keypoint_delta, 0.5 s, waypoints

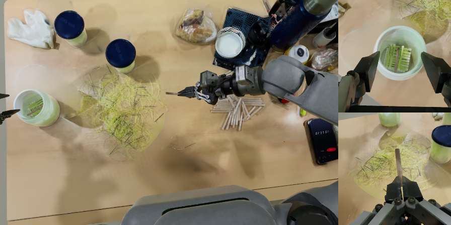R 33 854 201, -82 57 -1, -1 0 100, 5. L -466 845 170, 42 84 34, 63 0 -77, 56. Camera 1046, 0 99 17, 100 0 0

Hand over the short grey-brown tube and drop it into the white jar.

R488495496499498500498498490 L513502508504499495503498505
